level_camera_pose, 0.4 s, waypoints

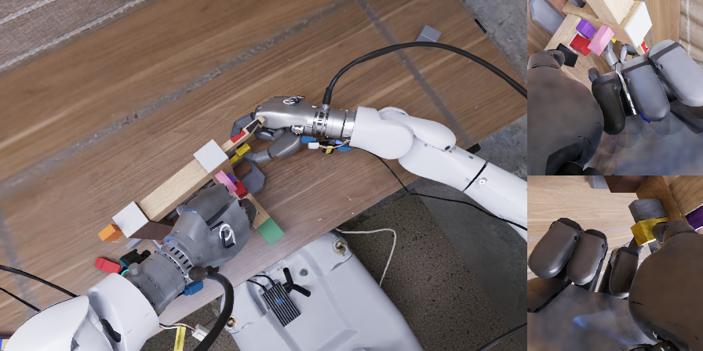R -45 652 190, -71 49 -50, 56 -4 -83, 12, tips -20 -152 231, -15 -167 229, -4 -138 138, 19 -142 130, 32 -145 124. L -66 546 49, -24 90 35, 69 -9 72, 36, tips -50 144 229, -48 187 230, -18 138 131, 4 142 127, 22 144 123. Camera 768, 0 98 21, 100 0 0
R489663298429549450556496417012t500500500i500500500m500500500r500500500l500500500 L483637262476590535569491572036t500500500i500500500m500500500r500500500l500500500

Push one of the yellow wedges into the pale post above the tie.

R489663298429549450556496417036t496510505i496489506 L484637262476590535569491572038i500499500
